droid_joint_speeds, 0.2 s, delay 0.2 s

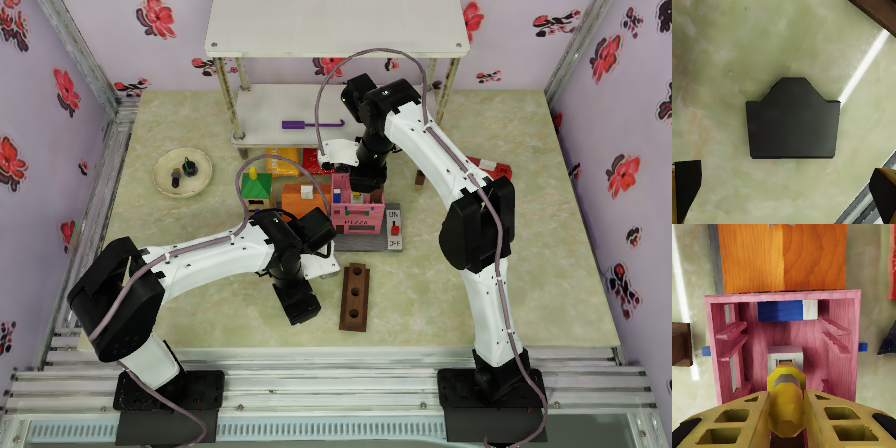R joints 30 127 126 -83 -11 -58, 378 -58 157, 0 21 -98, 100 -2 0, 16. L joints -53 94 62 -54 1 12, 179 73 71, 3 -5 -100, -90 -44 0, 89. Camera -166 -4 952, 49 -1 -87, -1 -100 0

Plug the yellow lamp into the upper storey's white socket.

[0.00, 0.00, 0.02, 0.03, 0.00, 0.01, 1.00, -0.01, 0.00, 0.00, -0.02, -0.01, -0.01, 0.04]
